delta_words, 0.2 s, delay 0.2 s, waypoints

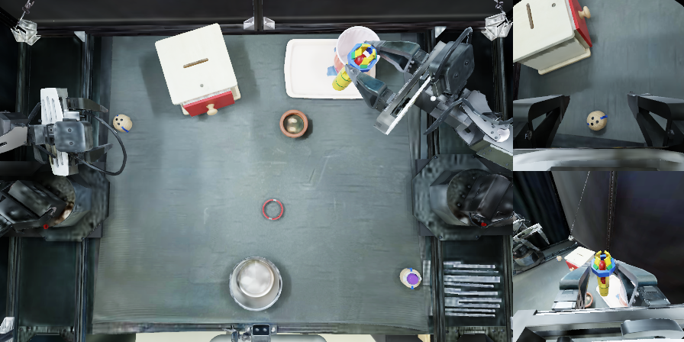R 157 524 219, -76 18 62, 64 2 77, 41. L -311 666 136, 52 82 23, 2 26 -97, 61. Camera 849, -1 100 8, 100 1 0

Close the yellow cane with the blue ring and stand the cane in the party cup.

R right 27 down 13 away 37 cw 5 tipright 1 close 41 L left 17 down 3 away 24 tipnear 8 cw 1 tipleft 9 open 1
